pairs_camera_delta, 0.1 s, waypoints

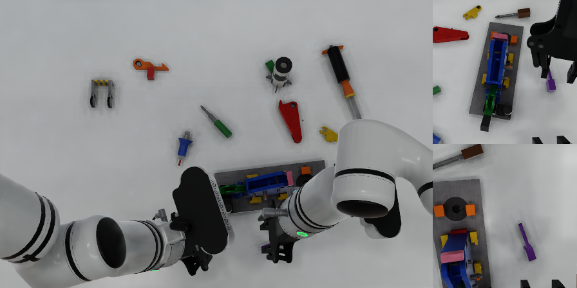R 79 143 824, -20 34 92, 4 94 -34, 28. L -20 142 807, 32 12 94, 32 92 -23, 21. Camera 929, 0 -24 -97

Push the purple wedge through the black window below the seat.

R: position x=-9 y=+15 z=+5 rotation rx=+6.0 ry=-4.3 rz=-15.9 grip=-1 | L: position x=-1 y=-1 z=+0 rotation rx=+0.0 ry=+0.0 rz=+0.1 grip=+1
